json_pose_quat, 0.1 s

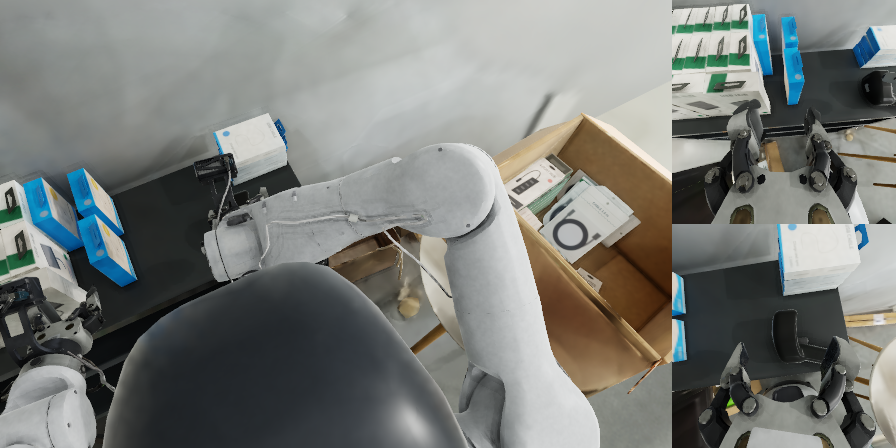R 553 -70 334, 73 -12 -67, -16 -99 0, 105. L 469 239 410, 88 -9 -47, -11 -99 0, 55. Camera 77 -36 1081, 41 -22 -88, -48 -88 0
{"right": {"position": [0.553, -0.070, 0.334], "rotation": [0.033, 0.911, -0.075, 0.405], "gripper": 0.105}, "left": {"position": [0.469, 0.239, 0.410], "rotation": [0.027, 0.857, -0.046, 0.513], "gripper": 0.055}}

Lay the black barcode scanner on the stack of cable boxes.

{"right": {"position": [0.560, -0.071, 0.326], "rotation": [0.035, 0.910, -0.075, 0.406], "gripper": 0.096}, "left": {"rotation": [0.027, 0.857, -0.046, 0.512], "gripper": 0.056}}
